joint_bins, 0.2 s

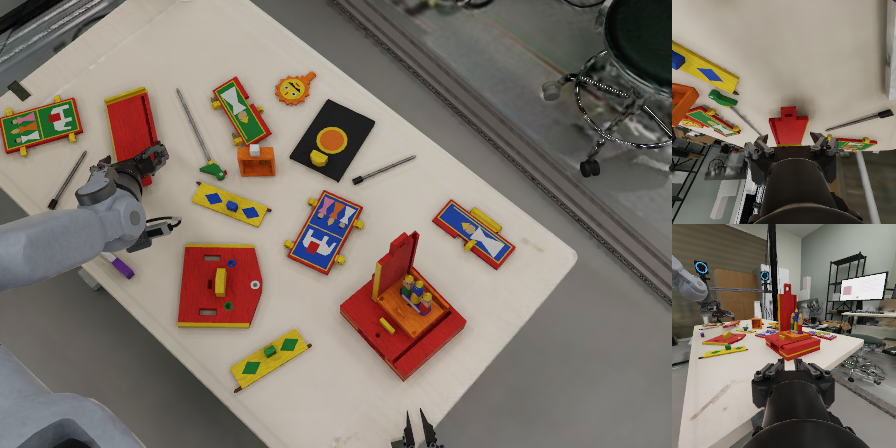R joints -59 64 -23 85 17 13 -12, 378 114 43, 55 81 -21, 83 -56 -1, 20. L joints 87 -18 -15 -74 62 17 25, 339 787 40, 44 64 -64, -88 44 -16, 89. Camera 106 -6 1335, 28 31 -91, 74 -67 0

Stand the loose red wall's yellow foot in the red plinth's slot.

128 128 128 128 128 128 128 54 113 120 134 141 137 120 125 255
